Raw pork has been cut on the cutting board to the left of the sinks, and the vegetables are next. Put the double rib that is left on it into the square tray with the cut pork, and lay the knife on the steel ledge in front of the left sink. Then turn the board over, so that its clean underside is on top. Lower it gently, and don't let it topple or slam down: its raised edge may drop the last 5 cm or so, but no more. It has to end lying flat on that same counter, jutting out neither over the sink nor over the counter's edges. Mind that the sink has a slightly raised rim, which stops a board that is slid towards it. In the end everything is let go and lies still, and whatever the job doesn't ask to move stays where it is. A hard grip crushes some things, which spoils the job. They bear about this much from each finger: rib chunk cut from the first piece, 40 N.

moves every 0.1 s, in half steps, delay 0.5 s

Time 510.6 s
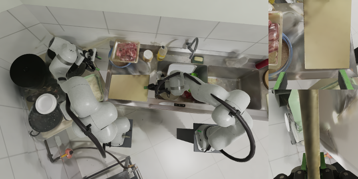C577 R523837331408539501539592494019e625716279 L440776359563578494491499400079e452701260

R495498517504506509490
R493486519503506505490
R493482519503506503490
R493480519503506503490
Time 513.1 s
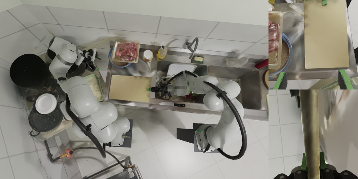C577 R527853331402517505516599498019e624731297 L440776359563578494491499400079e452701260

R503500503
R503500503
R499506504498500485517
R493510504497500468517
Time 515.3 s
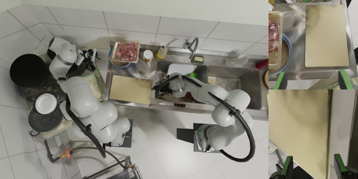C577 R543850331426567503566574493066e626714276 L440776359563578494491499400079e452701260

R506526508496498493500
R503524511496500493500
R502522513497500495500
R500520515
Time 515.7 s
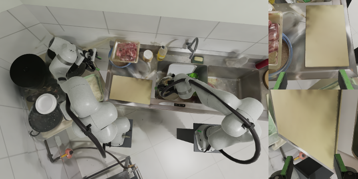C577 R547838329425566504566575494066e633707265 L440776359563578494491499400079e452701260

R497514516
R494508513
R495504509
R496500505
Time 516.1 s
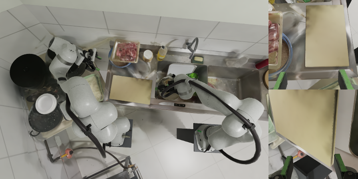C577 R548839328426567502567574493066e634707265 L440776359563578494491499400079e452701260

hold
R501496498
R501496496
R501496496
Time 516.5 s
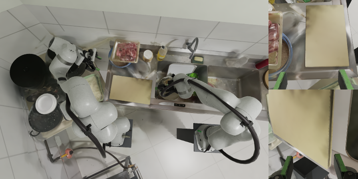C577 R548841329427568501568573492066e633708267 L440776359563578494491500400079e452701260

R501496496
R501496496
R501496496
R501496496
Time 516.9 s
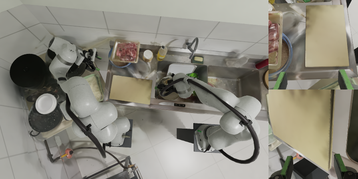C577 R548841330427568502568573492066e632708268 L440776359563578494491500400079e452701260

R501496496
R501496496
R501496496
R501498496
R501498496
R502500494
R504500495
R503500497
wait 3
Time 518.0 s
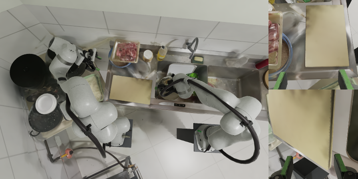C577 R548841329427568502568573493066e632708267 L440776359563578494491500400079e452701260

done
